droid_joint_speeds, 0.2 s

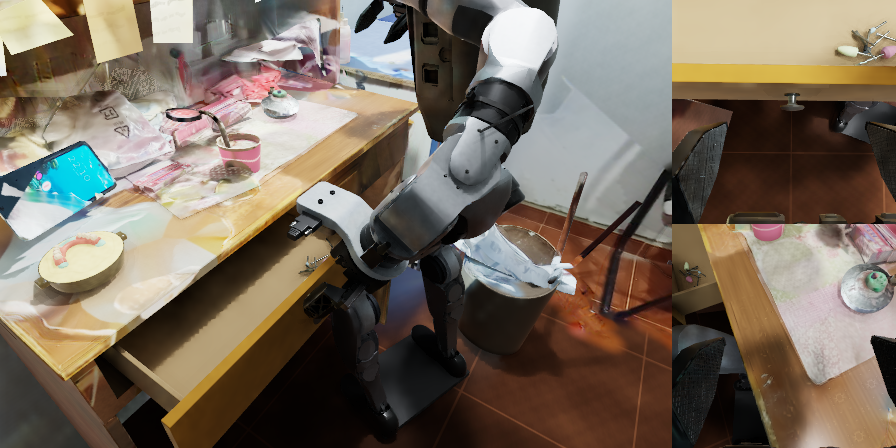R joints -49 -51 26 -43 63 63 26, 189 16 271, 3 81 -59, 100 -4 -1, 82. L joints 61 9 52 24 -21 -13 -64, -143 350 113, 51 18 -84, 34 -94 1, 81. Camera -422 548 467, 63 -47 -62, -59 -81 0

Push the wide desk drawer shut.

[0.00, 0.00, 0.00, 0.00, 0.00, 0.00, 0.00, 0.00, -0.26, 0.06, -0.01, 0.45, 0.13, -0.26, 0.02, 0.00]
